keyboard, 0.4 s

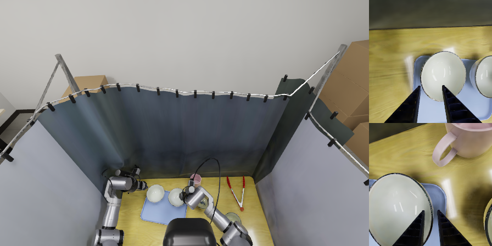R -27 1269 502, -23 88 41, 95 29 -8, 22. L -303 1182 541, 29 89 36, 96 -28 -9, 35. Camera 1333, -2 72 70, 100 3 0

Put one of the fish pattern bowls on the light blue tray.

R> d17 r29 s8 q1 l2 z14
